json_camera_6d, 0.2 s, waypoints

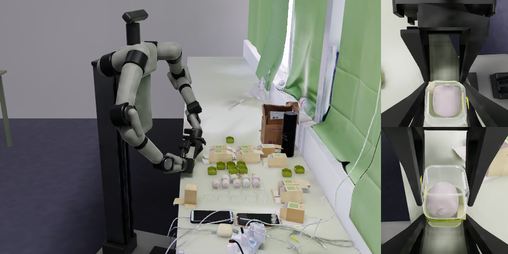R -9 175 1933, 33 10 94, 93 12 -34, 42. L -3 137 1938, -25 90 -36, -93 -12 34, 40. Base. Camera 844, 0 -94 -34
{"right": {"position": [-0.009, 0.175, 1.933], "rotation": [0.148, -0.988, 0.054, 0.934, 0.121, -0.336], "gripper": 0.042}, "left": {"position": [-0.003, 0.137, 1.938], "rotation": [-0.265, -0.418, -0.869, -0.932, -0.121, 0.342], "gripper": 0.040}, "base": [0.000, 0.000, 0.000]}

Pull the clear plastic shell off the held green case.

{"right": {"position": [-0.009, 0.175, 1.933], "rotation": [0.153, -0.986, 0.061, 0.932, 0.124, -0.341], "gripper": 0.039}, "left": {"position": [-0.002, 0.127, 1.934], "rotation": [-0.267, -0.422, -0.867, -0.930, -0.121, 0.346], "gripper": 0.033}, "base": [0.000, 0.000, 0.000]}
